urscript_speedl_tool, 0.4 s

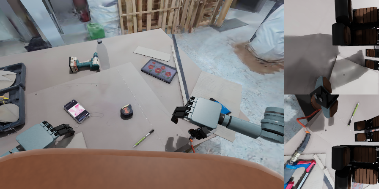R 204 544 258, 2 100 2, 62 0 -79, 58, tips -74 -68 112, -85 -135 118, -63 -149 116, -14 -81 61, 5 -92 52. L -380 670 211, -15 99 -2, 26 6 96, 99, tips -75 59 116, -97 170 112, -73 184 109, -12 82 61, 8 92 53. Base. Camera 687, 2 79 61, 100 -3 0

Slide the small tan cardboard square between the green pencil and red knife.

speedl(in_tool([0.000, 0.000, 0.000, 0.00, 0.00, 0.00]), a=5) # right
rq_move(149) # right
set_thumb([0.000, 0.000, 0.000]) # right
set_index([0.000, 0.000, 0.000]) # right
set_middle([0.000, 0.000, 0.000]) # right
set_ring([0.000, 0.000, 0.000]) # right
set_little([0.000, 0.000, 0.000]) # right
speedl(in_tool([-0.043, 0.023, -0.006, 0.00, -0.01, 0.04]), a=5) # left
rq_move(81) # left
set_thumb([0.007, -0.002, -0.001]) # left
set_index([0.000, 0.000, 0.000]) # left
set_middle([0.000, 0.000, 0.000]) # left
set_ring([0.000, 0.000, 0.000]) # left
set_little([0.000, 0.000, 0.000]) # left
set_base([0.000, 0.000, 0.000])
